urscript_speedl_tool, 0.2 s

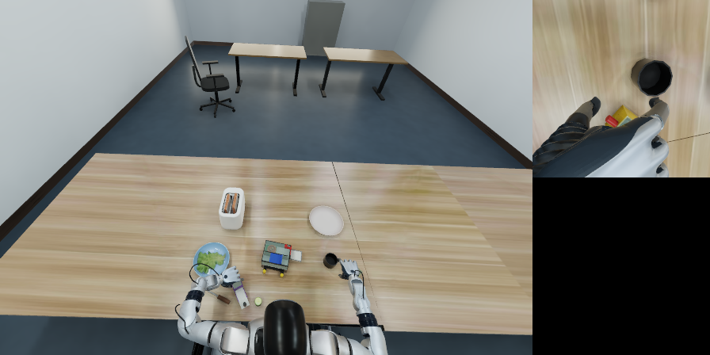R 397 1010 332, -7 98 18, 11 -17 98, 55, tips 11 65 137, 13 136 135, -5 80 89, -20 82 88, -33 86 82. L -117 1090 288, 12 99 -5, 88 -8 47, 46, tips -7 71 134, -9 132 132, 7 81 87, 20 83 85, 34 87 79. Camera 1147, 2 74 68, 100 -3 0

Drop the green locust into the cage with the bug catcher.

speedl(in_tool([-0.069, 0.000, 0.026, 0.05, -0.06, 0.44]), a=5) # right
rq_move(80) # right
set_thumb([0.002, -0.005, 0.001]) # right
set_index([0.006, 0.016, -0.004]) # right
set_middle([0.000, 0.000, 0.000]) # right
set_ring([0.000, 0.000, 0.000]) # right
set_little([0.000, 0.000, 0.000]) # right
speedl(in_tool([0.012, -0.018, 0.110, 0.02, -0.02, 0.00]), a=5) # left
rq_move(172) # left
set_thumb([0.000, 0.000, 0.000]) # left
set_index([0.000, 0.000, 0.000]) # left
set_middle([0.000, 0.000, 0.000]) # left
set_ring([0.000, 0.000, 0.000]) # left
set_little([0.000, 0.000, 0.000]) # left
